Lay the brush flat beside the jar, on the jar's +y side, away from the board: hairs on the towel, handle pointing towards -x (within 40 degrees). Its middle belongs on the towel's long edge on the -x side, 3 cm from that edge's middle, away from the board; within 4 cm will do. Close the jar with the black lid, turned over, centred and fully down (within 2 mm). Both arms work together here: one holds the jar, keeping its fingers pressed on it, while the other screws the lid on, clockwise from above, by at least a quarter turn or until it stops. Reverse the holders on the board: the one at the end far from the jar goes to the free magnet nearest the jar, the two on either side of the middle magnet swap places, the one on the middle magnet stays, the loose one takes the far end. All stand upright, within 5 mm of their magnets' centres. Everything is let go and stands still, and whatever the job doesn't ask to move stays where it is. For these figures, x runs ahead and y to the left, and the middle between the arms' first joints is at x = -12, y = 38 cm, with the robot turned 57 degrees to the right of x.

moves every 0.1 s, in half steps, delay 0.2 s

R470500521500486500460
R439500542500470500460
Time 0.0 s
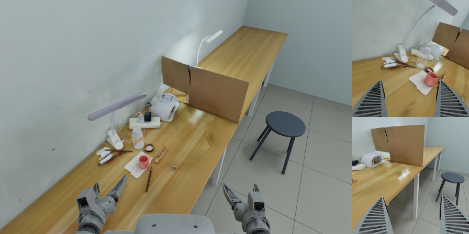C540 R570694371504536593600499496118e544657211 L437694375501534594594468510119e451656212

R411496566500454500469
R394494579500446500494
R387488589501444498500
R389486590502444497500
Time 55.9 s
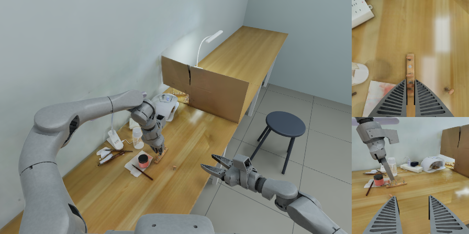C540 R540692400435534568572500569068e620657261 L483710425512596523588500453016e420593357

L499510502
L499504502
hold
hold
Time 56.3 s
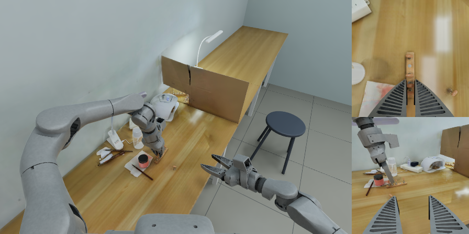C540 R540692400435534568572500569068e620657261 L483713425513597523588500453016e420595357

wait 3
L496500502
L496500502
hold
hold
L498500499500500500514
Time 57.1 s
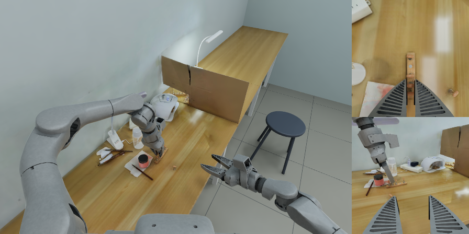C540 R540692400435534568572500569068e620657261 L483713425512596523588500453016e419595357

L498500499500500500513
L500500500500500500509
hold
hold
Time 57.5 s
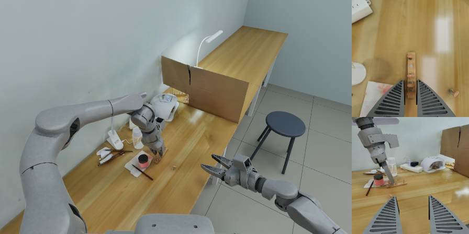C540 R540692400435534568572500569068e620657261 L483713425513596523589500454027e419594357

hold
L500478500
L498456499
L492464483
L485484469
L489512476
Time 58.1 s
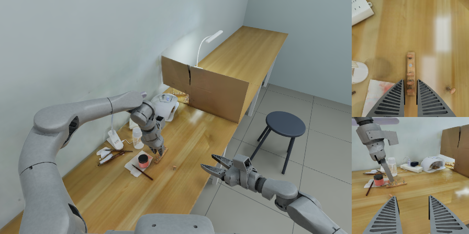C540 R540692400435534568572500569068e620657261 L482708424512597523588500453027e418593356

L494526494
L500528500
L501524498
L501512498
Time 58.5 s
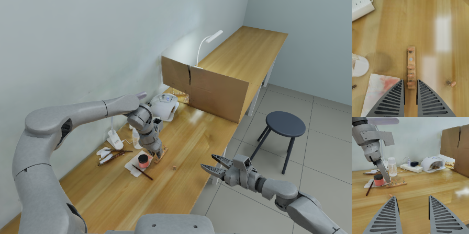C540 R540692400435534568572500569068e620657261 L480712421512596523588500453027e415593355

L501504498
hold
hold
hold
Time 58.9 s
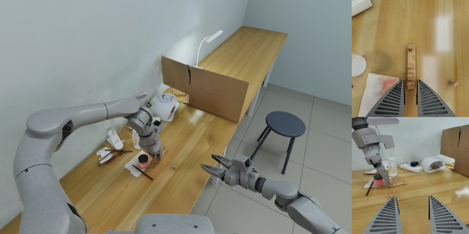C540 R540692400435534568572500569068e620657261 L480713421512596523588500453027e415594355

L502500501500500500485
L500500500500500500485
L500500500500500500492
hold
hold
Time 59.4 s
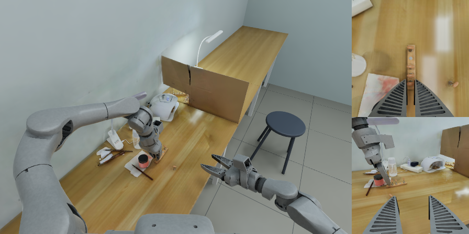C540 R540692400435534568572500569068e620657261 L480713421512596523588500453015e415594355

hold
L500500500500500500507
hold
L500478500
L500454500
L508442517
L516442537
L532464554
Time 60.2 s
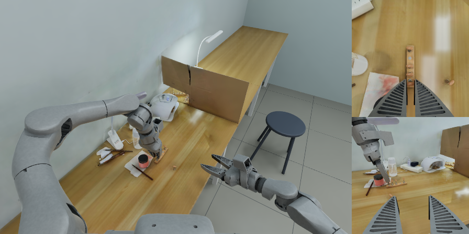C540 R540692400435534568572500569068e620657261 L480708421512597523589500454015e417592355

L541484562
L533514548
L525536528
L512544510
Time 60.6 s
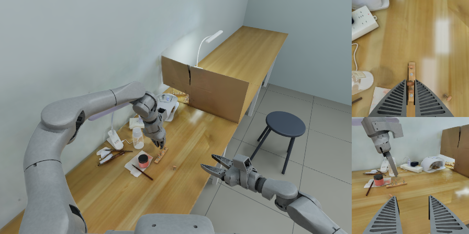C540 R540692400435534568572500569068e620657261 L486704433512596524589500454015e426591358

L506540499
L504528498
L504522498
L502512501
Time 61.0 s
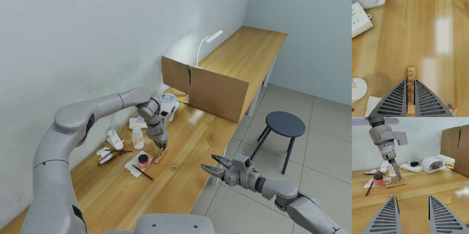C540 R540692400435534568572500569068e620657261 L488712434512596523589500453015e430595360

L500504500
hold
hold
L502498501500500500514
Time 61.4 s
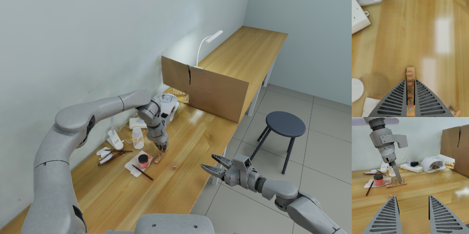C540 R540692400435534568572500569068e620657261 L488713434512596523589500453015e430596361

L502498501500500500513
L500500500500500500509
hold
hold
hold
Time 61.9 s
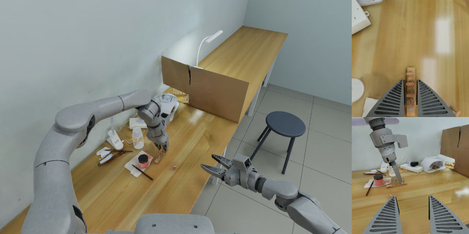C540 R540692400435534568572500569068e620657261 L488713434512596523589500454027e430596360

L502476501
L502454501
L511462524
L519482544
L516512530
